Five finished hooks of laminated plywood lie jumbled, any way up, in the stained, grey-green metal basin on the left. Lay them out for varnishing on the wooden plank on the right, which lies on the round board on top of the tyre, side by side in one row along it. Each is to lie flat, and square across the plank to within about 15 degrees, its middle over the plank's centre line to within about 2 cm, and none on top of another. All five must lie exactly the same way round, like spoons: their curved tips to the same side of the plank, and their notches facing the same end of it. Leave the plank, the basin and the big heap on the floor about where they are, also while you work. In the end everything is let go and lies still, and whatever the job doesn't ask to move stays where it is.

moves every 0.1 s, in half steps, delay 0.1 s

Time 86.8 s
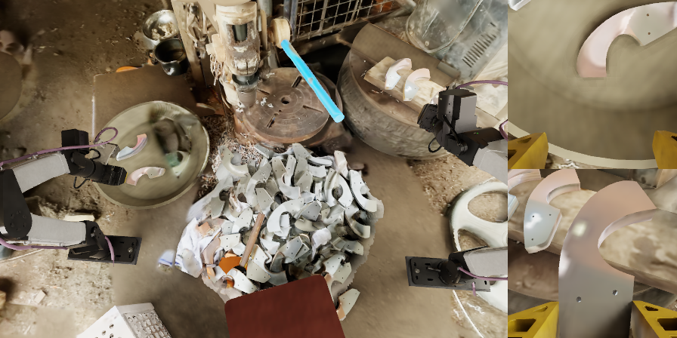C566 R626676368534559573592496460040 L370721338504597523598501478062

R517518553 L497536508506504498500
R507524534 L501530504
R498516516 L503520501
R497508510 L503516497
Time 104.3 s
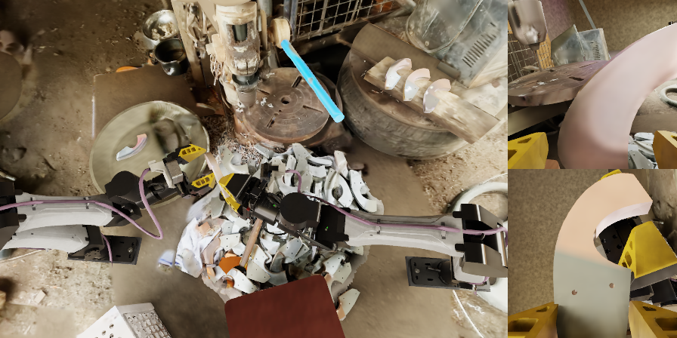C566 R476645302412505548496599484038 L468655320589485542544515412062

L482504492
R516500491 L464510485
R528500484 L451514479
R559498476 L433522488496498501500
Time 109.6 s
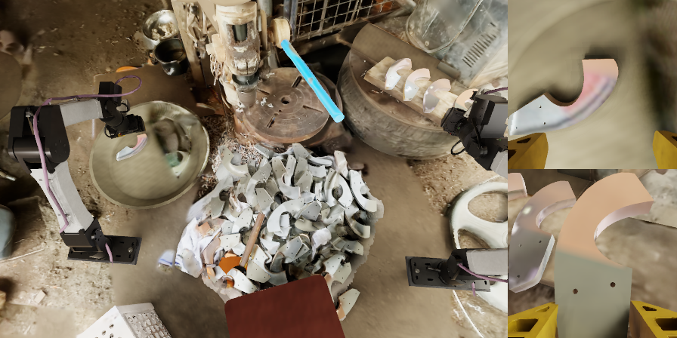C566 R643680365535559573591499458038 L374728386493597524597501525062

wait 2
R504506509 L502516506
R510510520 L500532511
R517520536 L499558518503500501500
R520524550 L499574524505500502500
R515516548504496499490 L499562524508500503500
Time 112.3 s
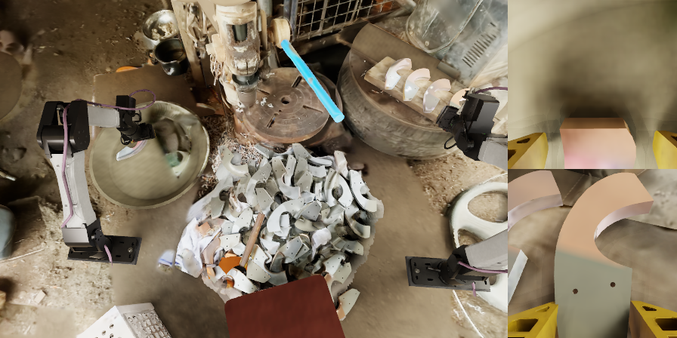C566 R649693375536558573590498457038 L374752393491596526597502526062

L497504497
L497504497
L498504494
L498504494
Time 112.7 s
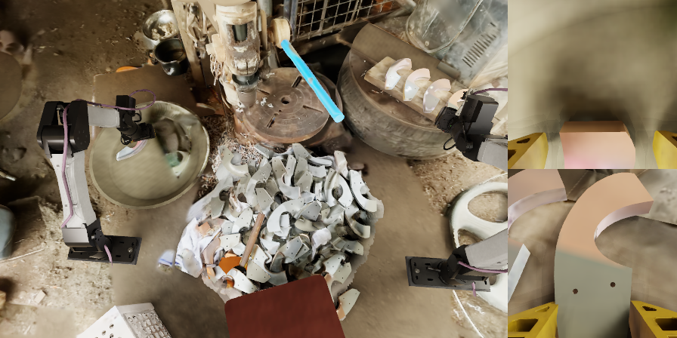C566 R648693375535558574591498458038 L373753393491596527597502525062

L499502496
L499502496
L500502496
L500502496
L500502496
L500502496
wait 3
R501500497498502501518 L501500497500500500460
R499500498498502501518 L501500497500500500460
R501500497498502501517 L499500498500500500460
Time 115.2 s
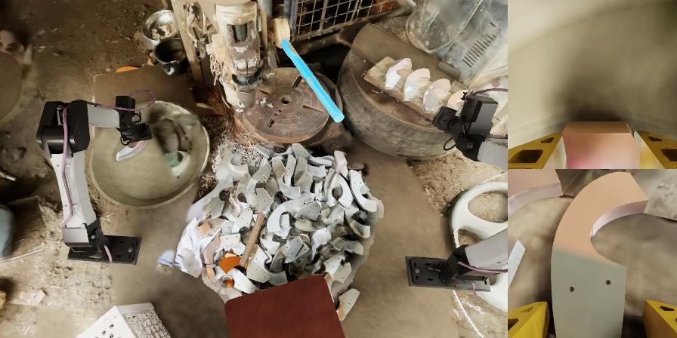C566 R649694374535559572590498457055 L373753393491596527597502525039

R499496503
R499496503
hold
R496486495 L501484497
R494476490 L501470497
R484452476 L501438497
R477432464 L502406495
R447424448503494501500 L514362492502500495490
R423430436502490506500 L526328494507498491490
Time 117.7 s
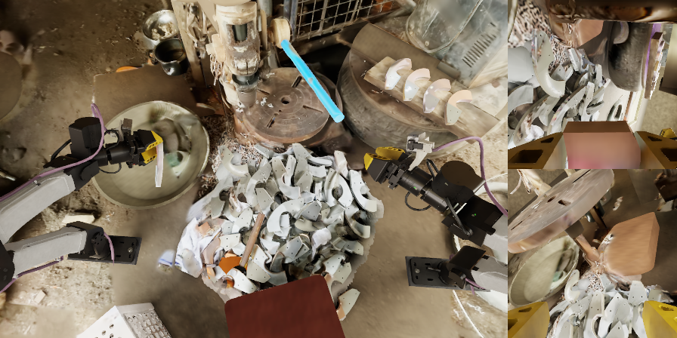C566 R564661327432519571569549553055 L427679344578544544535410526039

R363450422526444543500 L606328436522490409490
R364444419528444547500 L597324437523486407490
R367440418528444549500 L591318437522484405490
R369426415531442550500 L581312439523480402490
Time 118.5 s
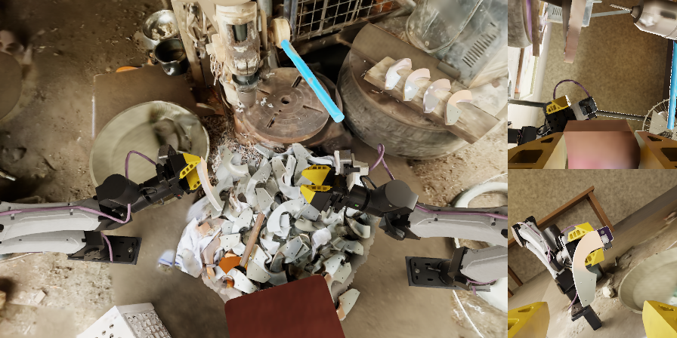C566 R519652306405481526513551585055 L465652317587486546476404516039

R425460453511482517500 L531318481512484439490
R433474469506490510500 L527352491510486455490
R450488483503494503500 L519394503507492469490
R460502492 L517420504504496479490
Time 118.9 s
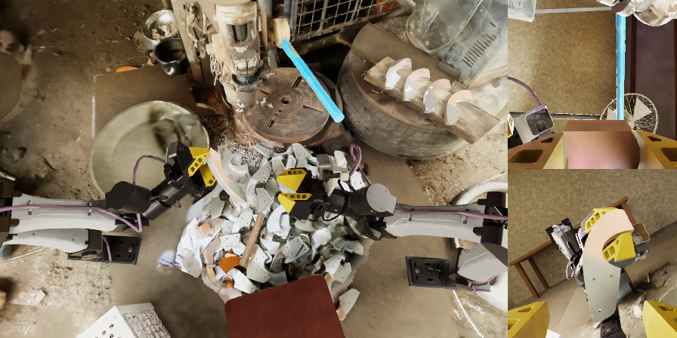C566 R506642299406468515498546589055 L475632315577464553453412509039

R475514497 L506438500504500483490
R482524499501500493500 L500444494505502485490
R488530496501500493500 L496452489506504487490
R489530494501500493500 L497454488506504487490
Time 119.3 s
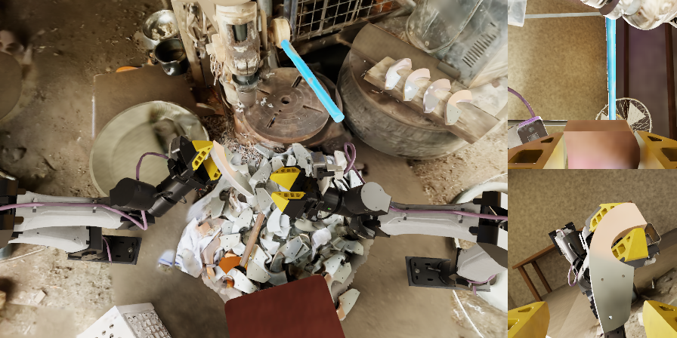C566 R504640299407467515498546589055 L476630316576463554452413508039

R489526494501500493500 L497454486506504487490
R491524493501498493500 L497454486506504487490
R491522495 L496458489506504487490
R495516498 L494466491504502490490
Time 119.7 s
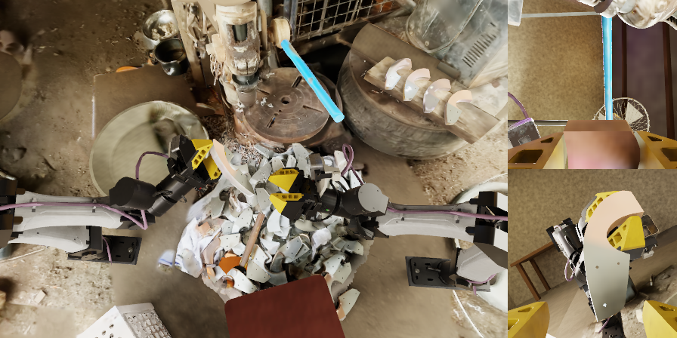C566 R503642299406469515499546589055 L476628316575462553450414508039

R499508496 L494476491503502492490
R500502496 L494482491502502495490
R500500496 L495488493
L496490495
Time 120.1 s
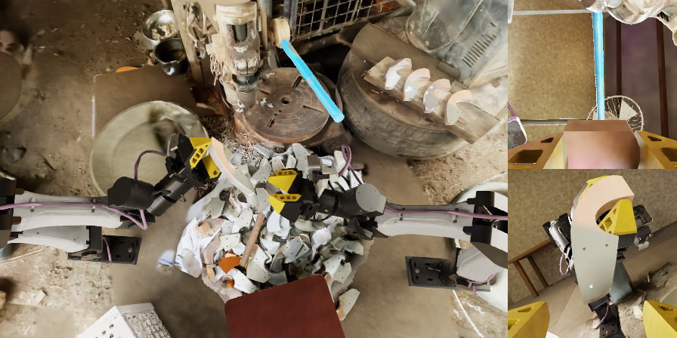C566 R502644299406470515500546589055 L476626316574459553448415507039

L499494496
hold
hold
hold
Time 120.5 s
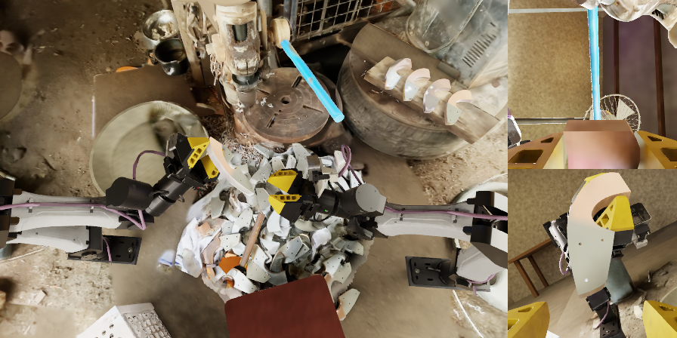C566 R502644299406470515500546589055 L476625315574458552447415507039

hold
R486500502497500499522
R469498504496500495522
R451490507497500497513
R444486512
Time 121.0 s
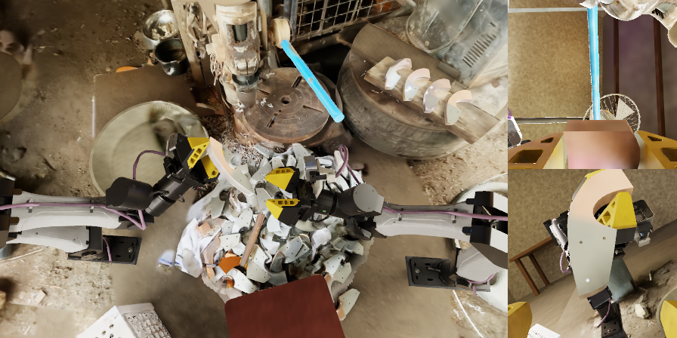C566 R500643298405471514499546589076 L476625315574458552447416507039

R449490512497500499500
R466500512
R472498511
R474494510
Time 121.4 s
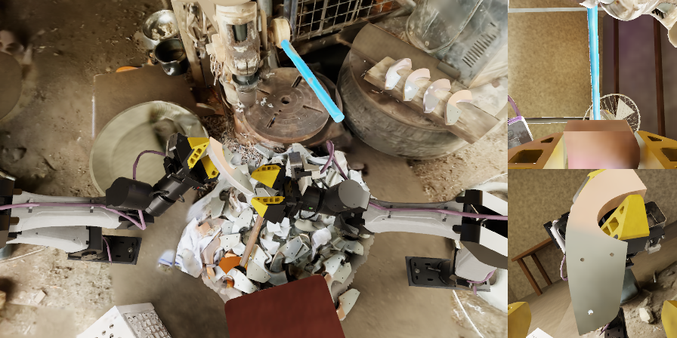C566 R493641299405472512498546589077 L476625315574458552447416507039

R474490510499502503500
R476490510
R483496511
R482490509499504503500
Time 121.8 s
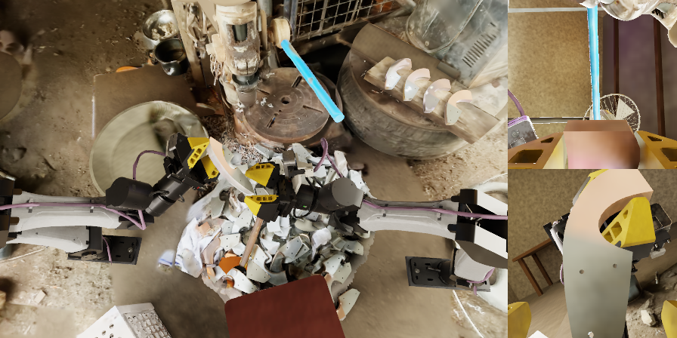C566 R490640299405471512497546589077 L476625315574458552447416507039

R481482507500502504500
R486484508500502504500
R490492508
R495500509
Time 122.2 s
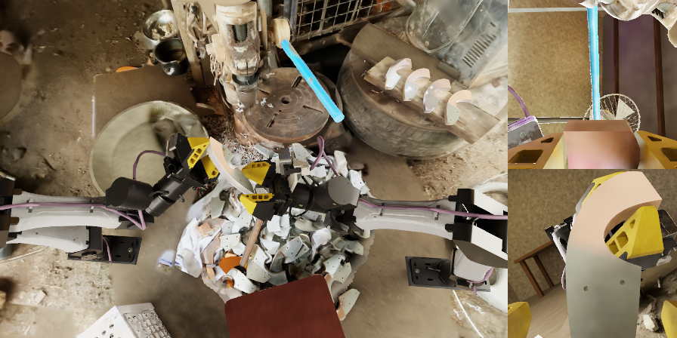C566 R488638299405469511496545589077 L476625315574458552447416507039

R495500509
R495500509
R495500509
R496500506
R499500507
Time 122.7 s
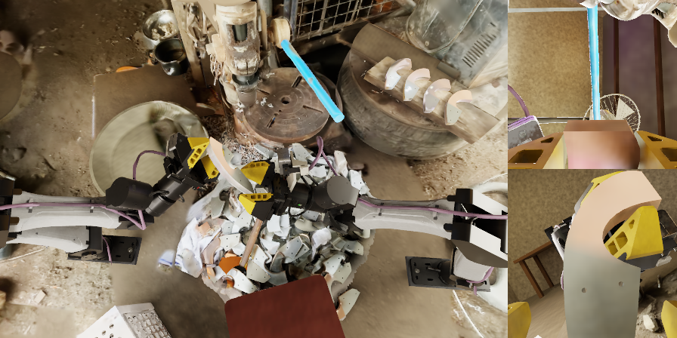C566 R487638300405469511496545589077 L476625315574458552447416507039

R500498504
hold
hold
hold
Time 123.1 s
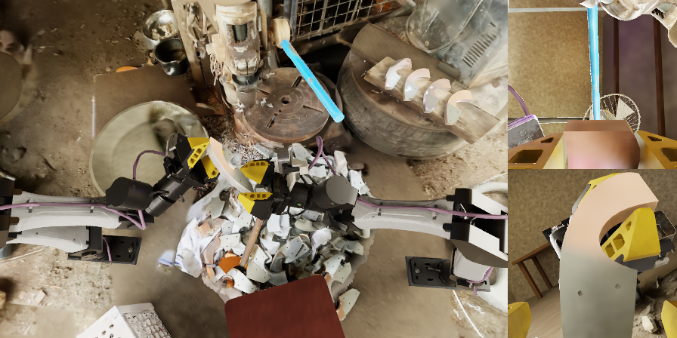C566 R487638300406469512497545589077 L476625315574458552447416507039

hold
R500500500500500500460
R500500500500500500460
R500500500500500500460
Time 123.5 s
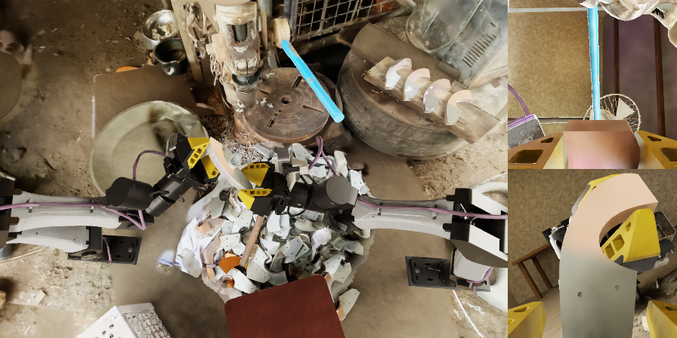C566 R487638300406469513497546589049 L476625315574458552447415507039

R500500500500500500460
R500500500500500500462
R500500500500500500462
R500500500500500500462 L499500503500500500524
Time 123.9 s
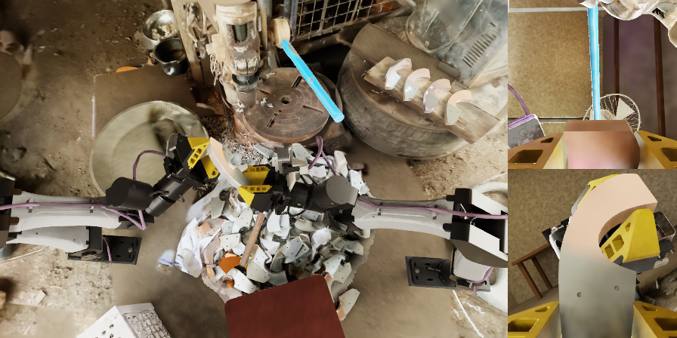C566 R487638300406469513497546589039 L476625315574458552447415507039

L499500503500500500524
L499500503500500500522
hold
R502494499
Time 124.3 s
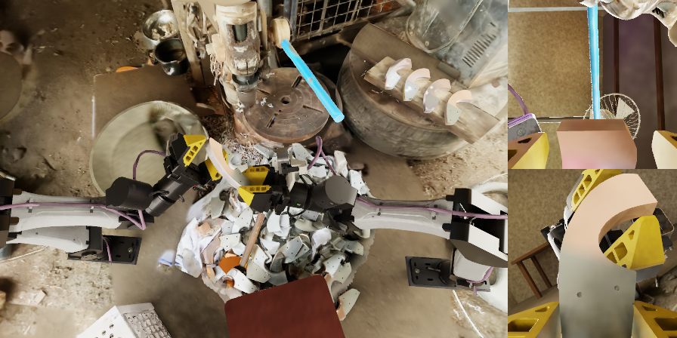C566 R487639300405470513497546589039 L476625315574458552447415507061

R502494499
R502496499
R502494499
R502496499 L493506494
R502494499 L487510490
R516500498 L472518483
R531506496 L461532477
R564514498501502502490 L442530485
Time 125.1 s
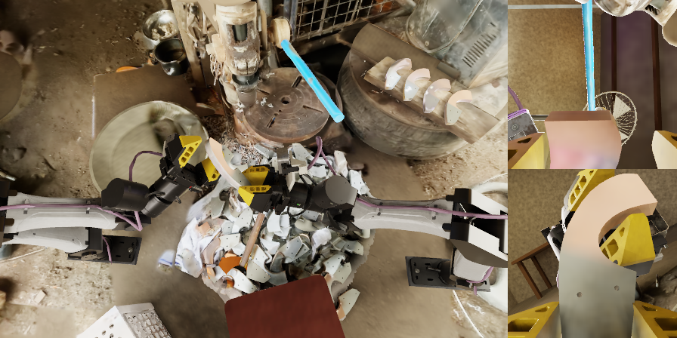C566 R487639300405470513497546589039 L474624313574457551446416507061

R592514499 L423514497
R631498510499512498490 L407500505
R655474521500520500490 L409510509
R674466529498532494490 L431540504497498508500
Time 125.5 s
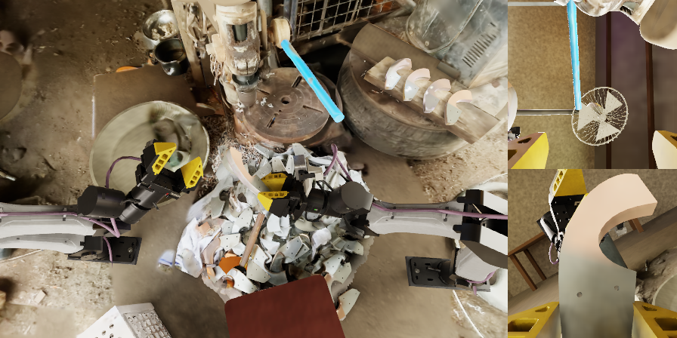C566 R500647300404477516503549587039 L460622310573453550443418506062

R675474537493544488490 L450560494496500512500
R672500547488552475490 L468566491495502515500
R668528553483558464490 L475562491495500515500
R667554560478562455490 L483550494496500512500
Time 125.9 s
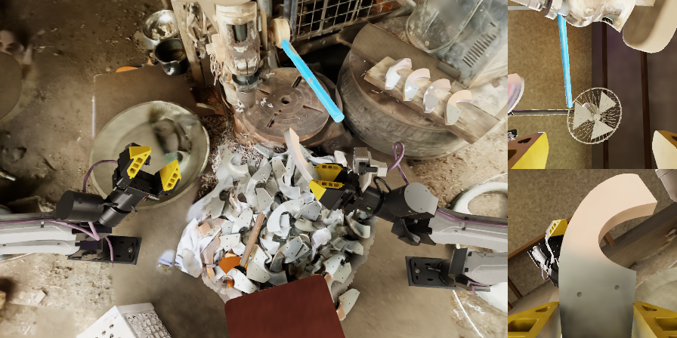C566 R528638304409479536521551584038 L449625309572453551443418506062

R665574563475562450490 L490546496496500510500
R666588564471562445490 L499542503496500512500
R668598564469562444490 L505540502496500512500
R667606560464560443490 L508536503496500510500
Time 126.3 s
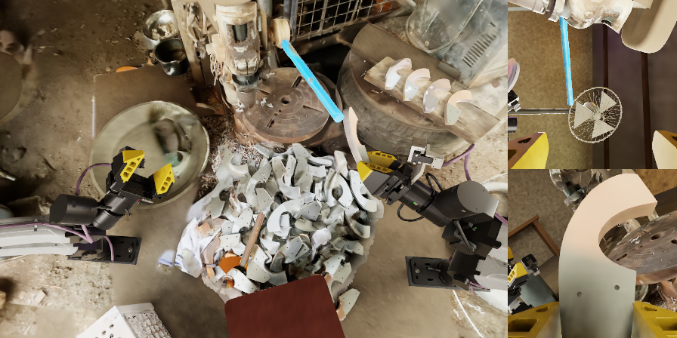C566 R555638314423494564552552568038 L446626308572453551443418506062

R668604557462558444490 L510534503496500510500
R667596556464556448490 L508534503496500510500
R667578551465552451490 L508534503496500510500
R663570546467550455490 L508528503497500508500
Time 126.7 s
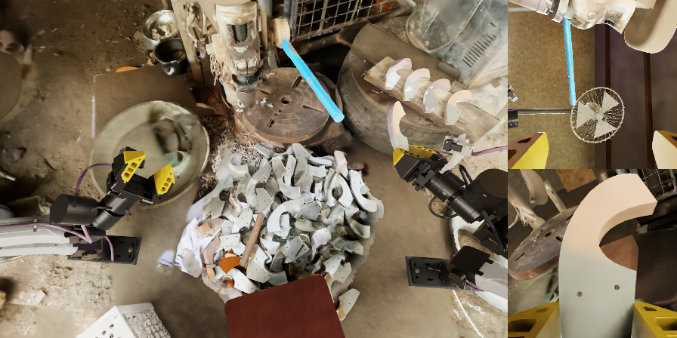C566 R582648325450520585581546537038 L447628308573455551445417506062

R658566544468546459490 L505518502
R650566541469544461490 L503508501
R647568544468542463490
R644562546469540465490
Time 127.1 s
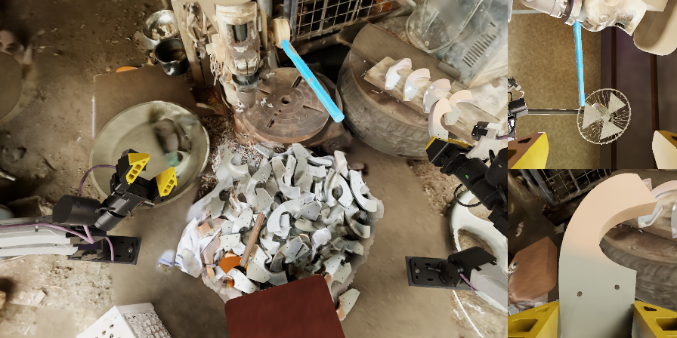C566 R610657334485540591595532501038 L447630308575457551447416507062

R644552547473542466490
R641544549476540467490 L498496501
R641540551480540467490 L498496501
R633530552489532472490 L498496501
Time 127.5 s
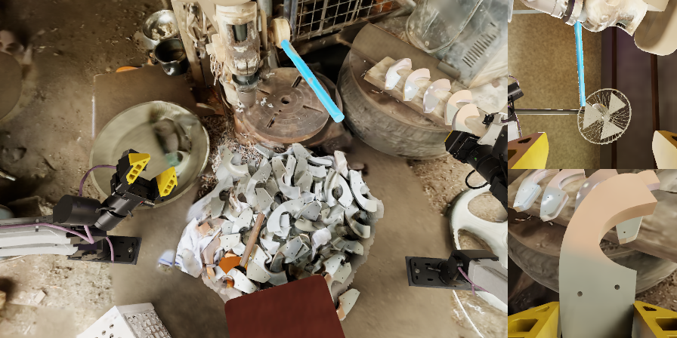C566 R633670343515558580595514473038 L447631308575457551447416507062

R624520551495526476490 L497496499
R600514544501514482490
R579510539505508485490
R545508527509502490490
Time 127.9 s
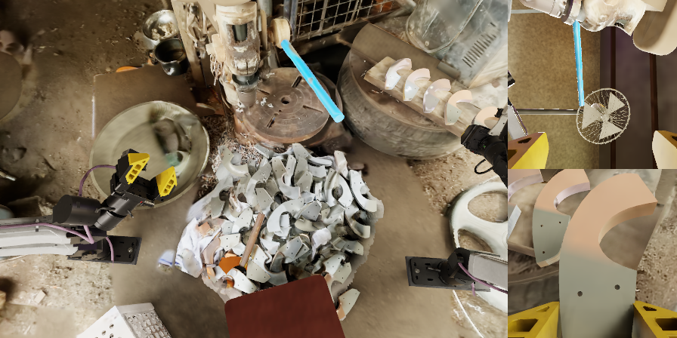C566 R652679349532563571590502457038 L447630308574457551446416507062

R523508521510498492490
R507500512509496496490
R503504503506496498490
R503508497
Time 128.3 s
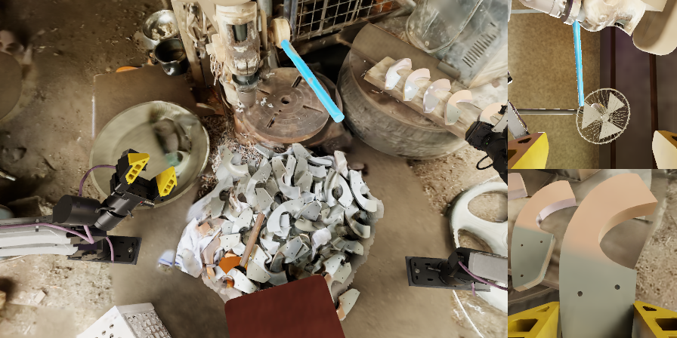C566 R656680353535559573590500457038 L447630308574457551446416507062

R502510495
R501512493
R501512493
R500510494
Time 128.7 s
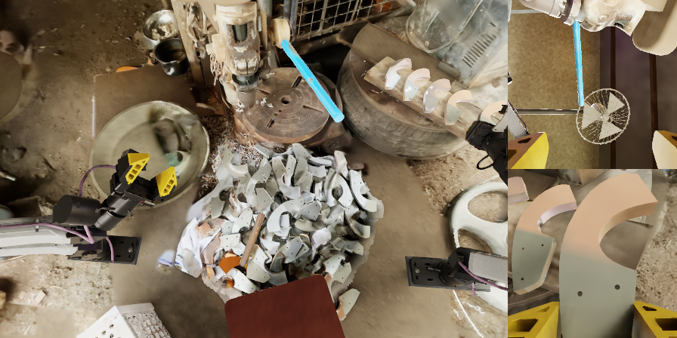C566 R657680353534559573590500457038 L447630308574457551446416507062

R499504496
hold
hold
hold
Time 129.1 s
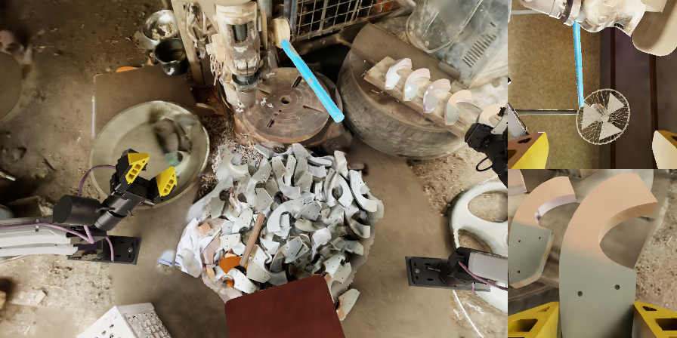C566 R657681353534559573591500458038 L447630308574457551446416507062

hold
R508504514
R516512528
R522524543
R523526551
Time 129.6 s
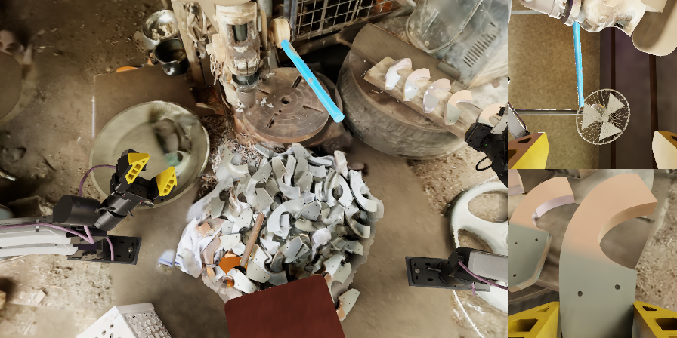C566 R658683354534560572591500457038 L447630308574457551446416507062

R522510556
R518490549509498496490
R513490538509498496490
R509496527509498496490
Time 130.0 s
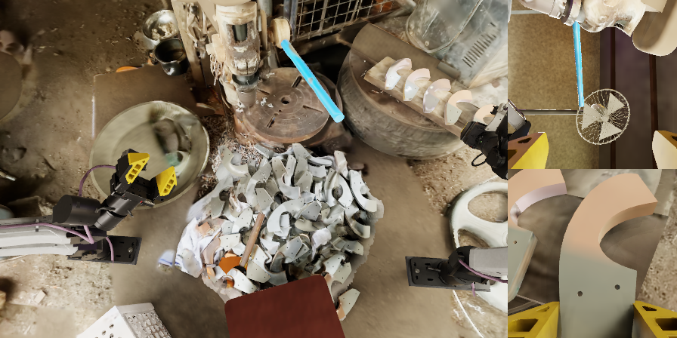C566 R660689359534562571591500458038 L447630308574457551446416507062

R506504521506500498490
R507510517
R504514511
R503518507
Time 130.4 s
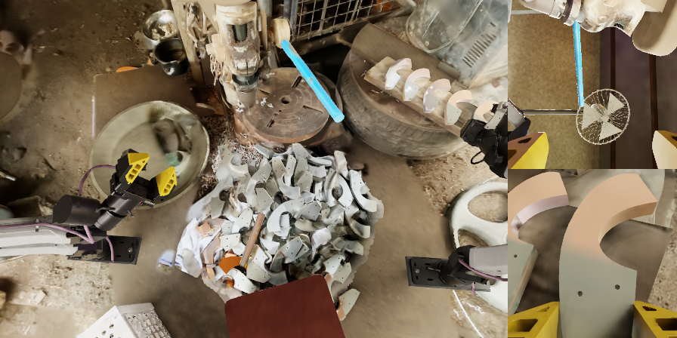C566 R661690361534559573591500458038 L447630308574457551446416507062

R502522506
R501524502
R501520502
R501514502
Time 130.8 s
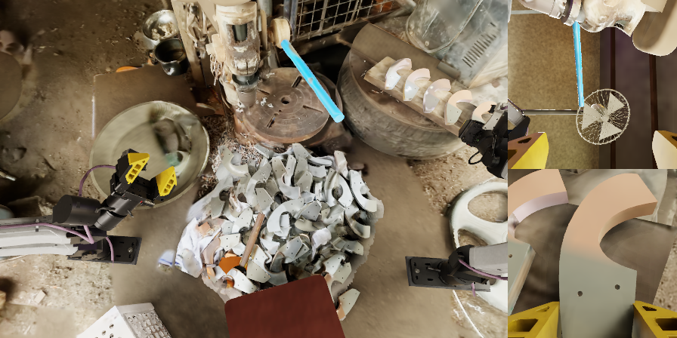C566 R661692362534559573591500458038 L447630308574457551446416507062

R501510502
R501510502
R500512500
R500512500
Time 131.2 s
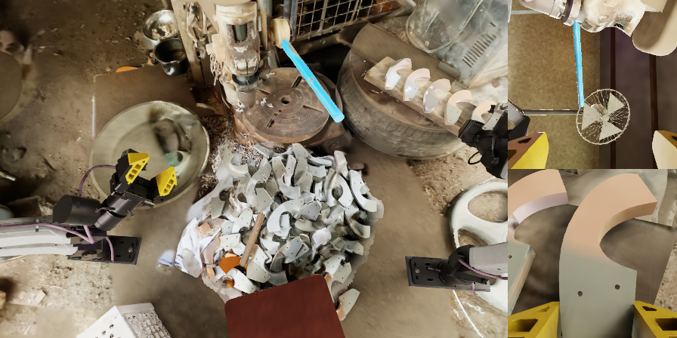C566 R661692362534558574591500458038 L447630308574457551446416507062

R500510500
R502506499
hold
hold
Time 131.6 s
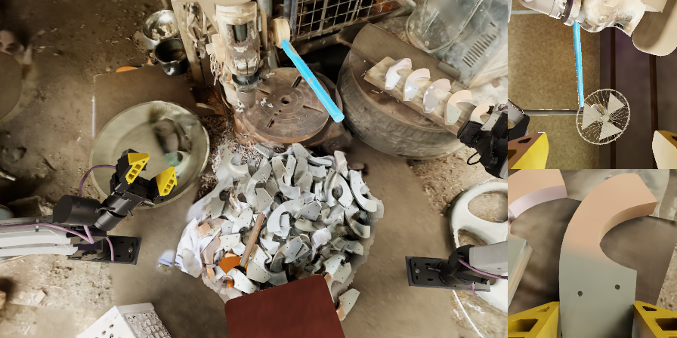C566 R661693362534559573591500458038 L447630308574457551446416507062

R500500500500500500518
R500500500500500500518
R500500500500500500517
hold
hold
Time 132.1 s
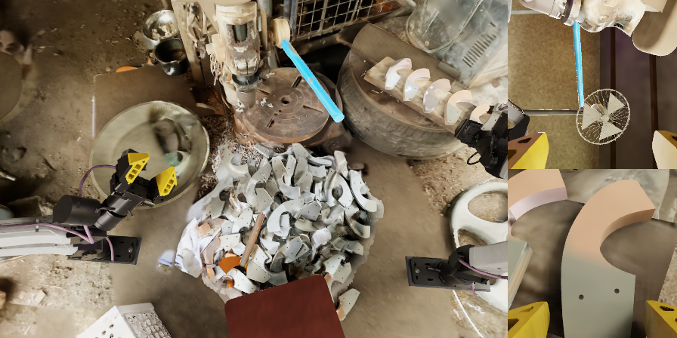C566 R661693363534559573591500458055 L447630308574457551446416507062

hold
R496488491
R494476485
R486448471
R480420461
R458388461496496501500
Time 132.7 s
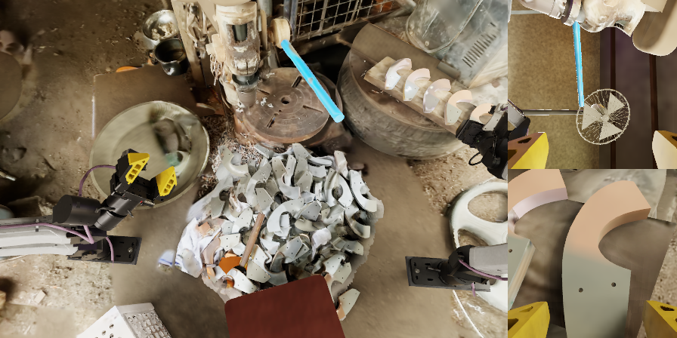C566 R661690360534559573591500458055 L447630308574457551446416507062

R439372466491492504500
R414366485485488506500
R403376490480488508500
R409404487475490508500
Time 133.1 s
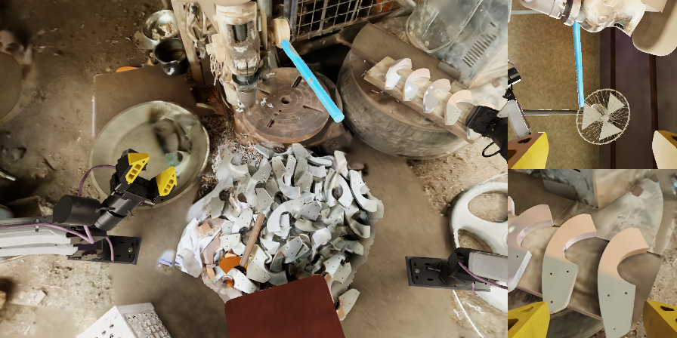C566 R652666360530557577593500463055 L447630308574457551446416507062

R419426481473492509500
R438454480473496507500
R449468480474498506500
R462480481478500505500
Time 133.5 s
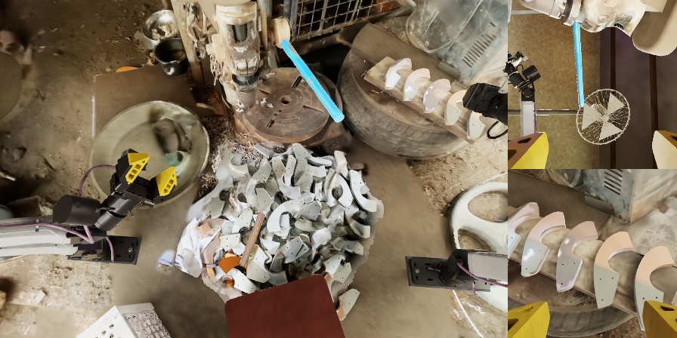C566 R639650362523561575595501470055 L447630308574457551446416507062

R471484482484502502500
R484492483487504501500
R491498484491504499500
R497500486494502500500
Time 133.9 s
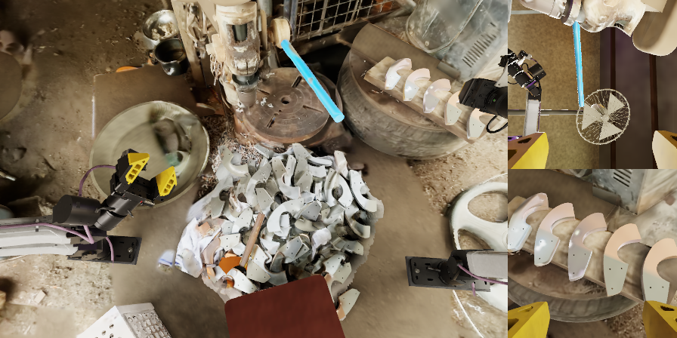C566 R635647361522566571595500470055 L447630308574457551446416507062

R496496491
R494494491
R495494493
R496492495
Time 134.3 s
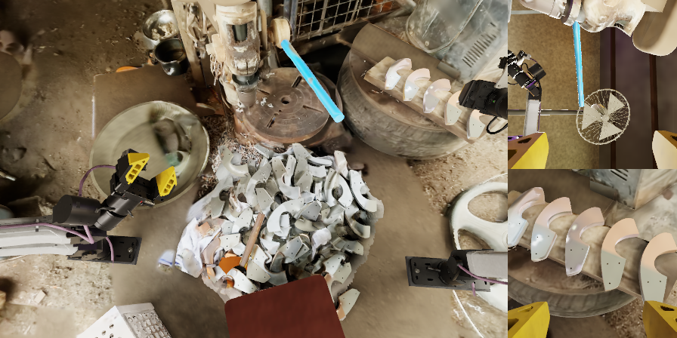C566 R635648360523568570595499469055 L447630308574457551446416507062

R497492497
R497494499
hold
hold
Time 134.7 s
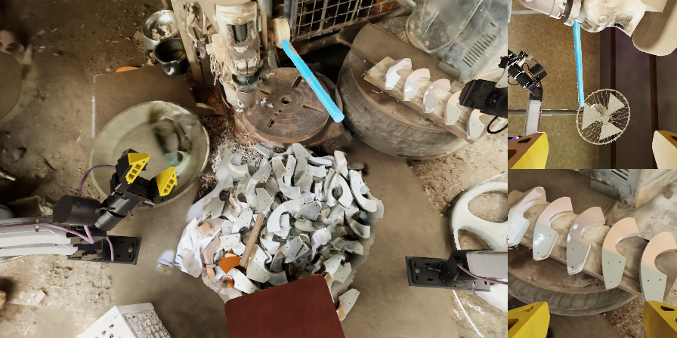C566 R634647359523568570595500469055 L447630308574457551446416507062

hold
hold
hold
hold
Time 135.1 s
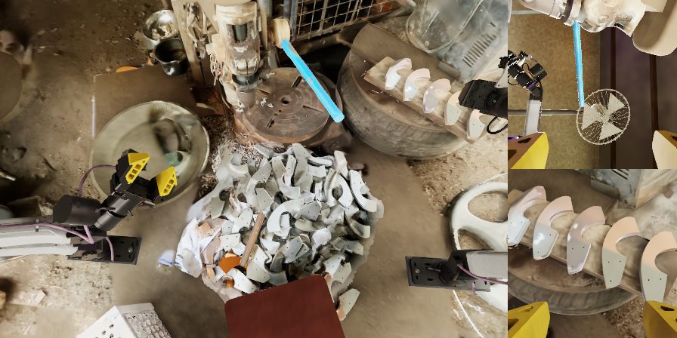C566 R634647359523568570595500469055 L447630308574457551446416507062

hold
hold
hold
hold
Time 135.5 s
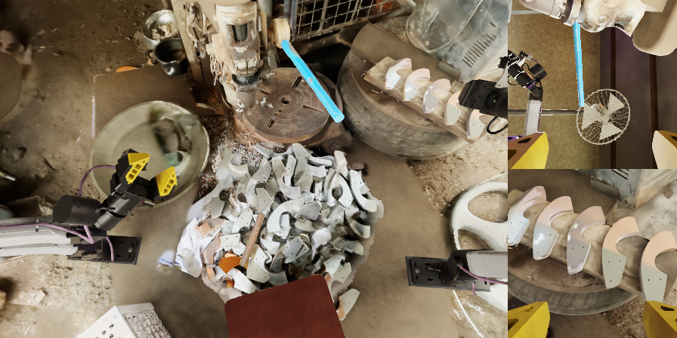C566 R634647359523568570595500469055 L447630308574457551446416507062

hold
hold
hold
hold
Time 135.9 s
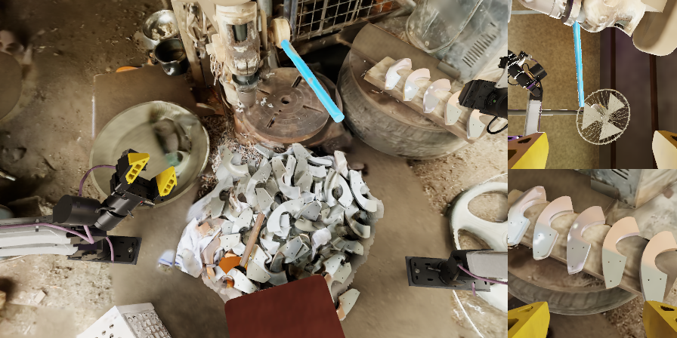C566 R634647359523568570595500469055 L447630308574457551446416507062

done
